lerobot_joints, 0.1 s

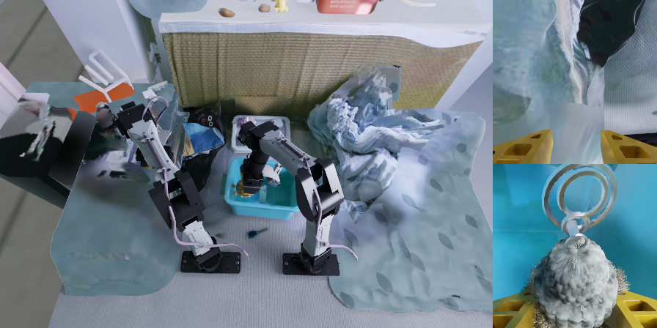R joints 32 105 85 -77 -24 115, 231 58 132, -30 29 -91, -95 -15 27, 38. L joints 33 98 100 -92 1 39, 254 332 219, 1 0 -100, -10 -100 0, 32. Camera -188 47 994, 51 1 -86, 2 -100 0
{"right_j1.pos": 32.4, "right_j2.pos": 105.2, "right_j3.pos": 85.4, "right_j4.pos": -76.6, "right_j5.pos": -23.9, "right_j6.pos": 114.7, "right_grip.pos": 41, "left_j1.pos": 32.7, "left_j2.pos": 97.9, "left_j3.pos": 100.4, "left_j4.pos": -92.0, "left_j5.pos": 0.8, "left_j6.pos": 38.6, "left_grip.pos": 34}

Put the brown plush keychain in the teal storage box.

{"right_j1.pos": 33.1, "right_j2.pos": 103.7, "right_j3.pos": 83.4, "right_j4.pos": -76.4, "right_j5.pos": -24.9, "right_j6.pos": 115.1, "right_grip.pos": 37, "left_j1.pos": 32.7, "left_j2.pos": 97.9, "left_j3.pos": 100.4, "left_j4.pos": -92.0, "left_j5.pos": 0.8, "left_j6.pos": 38.6, "left_grip.pos": 35}
